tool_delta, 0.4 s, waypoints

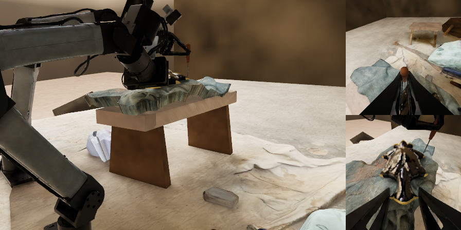R -49 110 777, 20 47 86, 98 -10 -18, 57. L 38 30 896, 93 37 -6, -8 5 -100, 13. Camera 415, 0 24 97, 100 0 0

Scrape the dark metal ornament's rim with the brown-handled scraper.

R500499500501500500459 L491501483499495501487
